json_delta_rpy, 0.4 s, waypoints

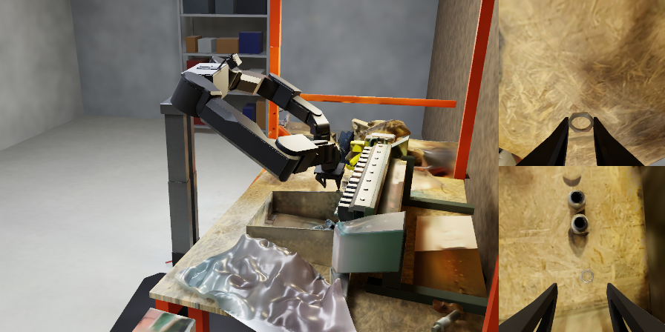R 582 9 110, 17 33 -93, 95 -30 7, 51. L 527 350 74, 0 -1 -100, -85 -53 1, 25. Base. Camera 532 -1684 797, -15 93 -34, 99 16 0

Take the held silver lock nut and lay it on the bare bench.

{"right": {"position": {"x": 6.6, "y": -9.7, "z": -14.2}, "rotation": {"roll": -6.8, "pitch": 3.6, "yaw": -4.8}, "grip": 0.52}, "left": {"position": {"x": 0.9, "y": -5.4, "z": -39.4}, "rotation": {"roll": 0.1, "pitch": -0.1, "yaw": -1.2}, "grip": 0.00}}
